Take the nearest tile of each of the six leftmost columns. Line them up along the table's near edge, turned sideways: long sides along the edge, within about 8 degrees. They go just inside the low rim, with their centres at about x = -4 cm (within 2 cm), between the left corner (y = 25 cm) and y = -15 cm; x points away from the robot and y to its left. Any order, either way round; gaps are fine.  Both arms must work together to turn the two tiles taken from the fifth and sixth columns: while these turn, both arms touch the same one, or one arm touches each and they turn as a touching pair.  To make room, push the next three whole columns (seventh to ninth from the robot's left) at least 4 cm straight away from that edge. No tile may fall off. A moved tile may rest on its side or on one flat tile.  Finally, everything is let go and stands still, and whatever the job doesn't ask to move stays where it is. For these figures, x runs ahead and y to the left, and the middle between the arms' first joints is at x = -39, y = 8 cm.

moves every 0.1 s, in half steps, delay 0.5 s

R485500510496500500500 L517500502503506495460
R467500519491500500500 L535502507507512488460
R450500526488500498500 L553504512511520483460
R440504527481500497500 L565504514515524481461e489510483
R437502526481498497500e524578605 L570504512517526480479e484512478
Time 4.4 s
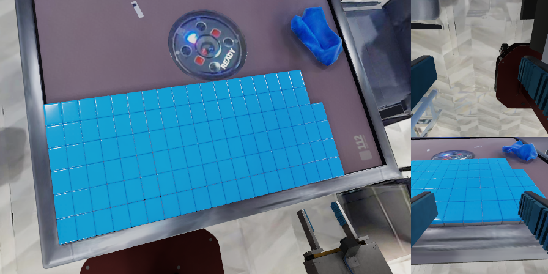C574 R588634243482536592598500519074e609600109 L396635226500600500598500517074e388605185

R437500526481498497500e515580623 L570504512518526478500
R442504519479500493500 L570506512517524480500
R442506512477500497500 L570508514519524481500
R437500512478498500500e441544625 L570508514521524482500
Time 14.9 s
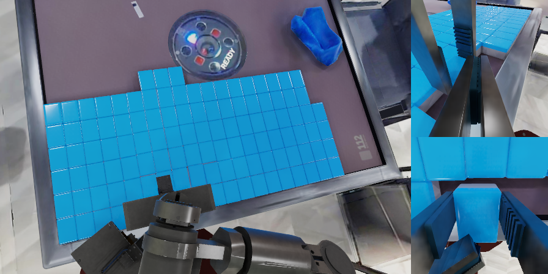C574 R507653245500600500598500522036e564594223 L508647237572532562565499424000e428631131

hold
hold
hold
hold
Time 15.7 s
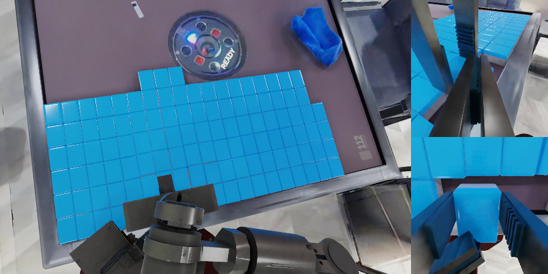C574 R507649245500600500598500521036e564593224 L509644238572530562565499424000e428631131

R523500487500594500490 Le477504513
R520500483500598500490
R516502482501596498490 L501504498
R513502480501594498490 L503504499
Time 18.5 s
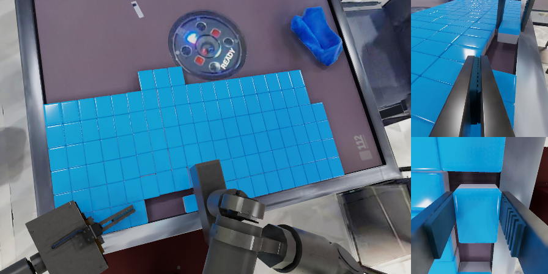C574 R526654246500600500523500403036e576606219 L489650242581533548551499414000e387623154

Re510492512 L522504498
R502492501500500500514 L523504499
R501482498500502500505 L526504498
R500470500 L526502498
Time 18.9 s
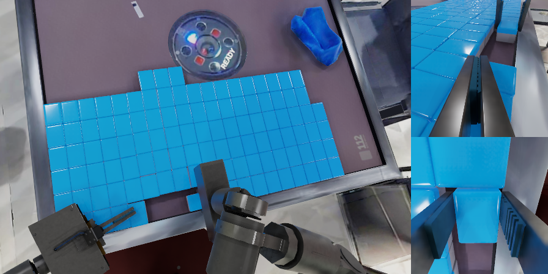C574 R529657246500600500523500403036e579608219 L489653241581533549551500414000e388624152

R500462500500500500495 L525502500
R496478500500490500500 L525504500
R489496499500480500500 L525502500
R488500501500478500500 L525504500e537510494
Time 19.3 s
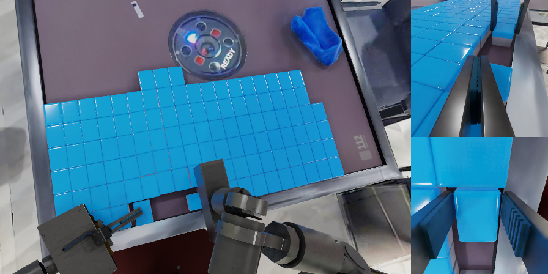C574 R529657246500600500523500403040e580607220 L493653240581532549551500414000e392626151

R488500501500478500500 L525504500e537510494
R489500499500478500500 L527502501
R489500499500478500500 L524502501
R488500501500478500500 L520502501
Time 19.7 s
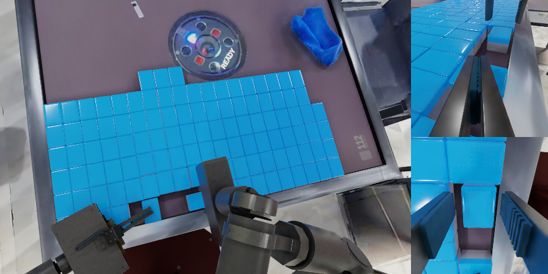C574 R529651247500600500527500404041e579604222 L499653241581533549551500414000e399628151

R488502501500478500500 L515504501
R478502500500458500507 L508486502
R467502498500438500507 L502468505
R461502497500426500500 L500480491501486498500
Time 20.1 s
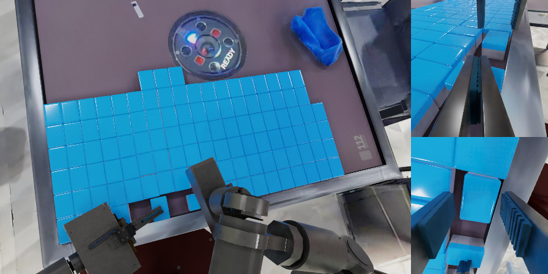C574 R527651246500600500541500409041e578603223 L504653241581532549551500414000e406630150

R458502498500418500500 L500498475504472497500
R456502497500414500500 L501506471500476496500
R454502498502410501500 L500502482500484496500
R458502498502420501500e463484492 L500500491501492498500
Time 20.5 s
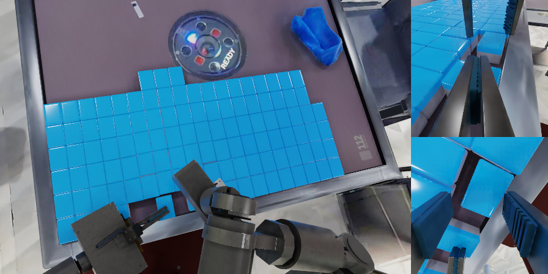C574 R523652246500600500562500422045e577600224 L507653241581534548551500414000e409630151

R462502498500432500500e463488489
R479500498500464500500
R496498500500494500500
hold
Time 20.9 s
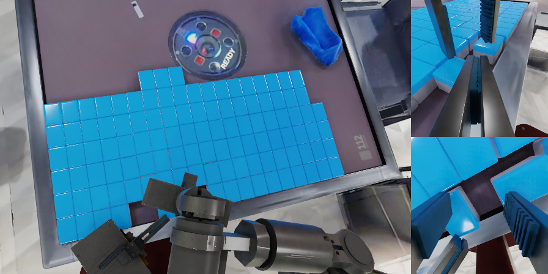C574 R513653246500600500598500483047e571594226 L507651237574532560563499422000e422632134

hold
hold
hold
R499514497
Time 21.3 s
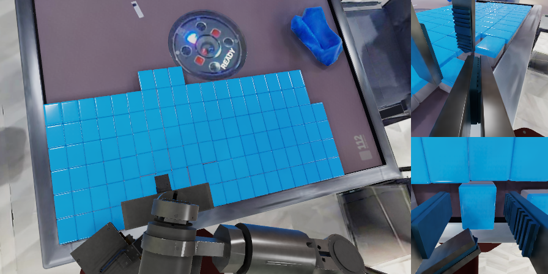C574 R506653245500600500597500522047e565591225 L507651236572531562565499424000e424632131

R500526496
R500526496
R501520498
R501510498500500500492 L501498503
R500504500500500500492 L504496505
R500502500500500500460 L504494505
R500502500500500500460 L504494505
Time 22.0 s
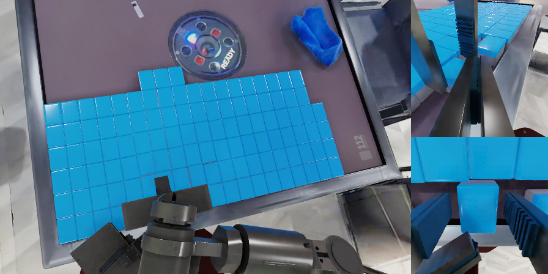C574 R506656244500600500597500522047e565592225 L507651236572531562565499424000e424632131

R498488499500500500465 L503490504e493502510
R499474497500500500465 L502484501e492502507
R501470498500500500465 L501484498
R501470498 L500488500
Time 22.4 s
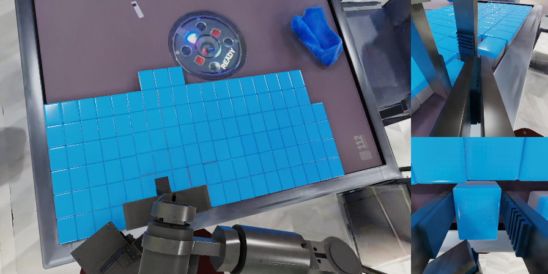C574 R506658244500600500597500522041e565593224 L507651236572531562565499424000e425632131

R502470496 L500492500
R502470496 L500496500
R500484500e493502496
Re495506493
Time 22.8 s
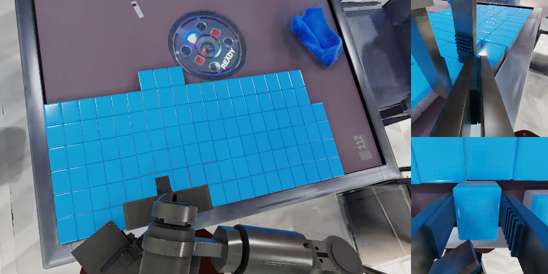C574 R506656244500600500598500522036e565593225 L508648237572531562565499424000e424632132

hold
hold
hold
R505500498500526500490
